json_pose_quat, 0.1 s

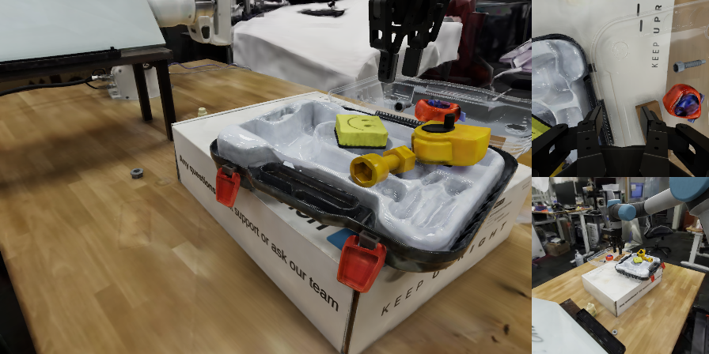R 696 -216 219, 0 0 -100, 97 -25 0, 43. Camera 208 -388 331, 66 56 -51, 64 -77 -1
{"arm": {"position": [0.696, -0.216, 0.219], "rotation": [0.000, -0.790, -0.613, 0.002], "gripper": 0.043}}

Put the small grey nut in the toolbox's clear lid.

{"arm": {"position": [0.688, -0.153, 0.210], "rotation": [0.000, -0.829, -0.560, 0.002]}}
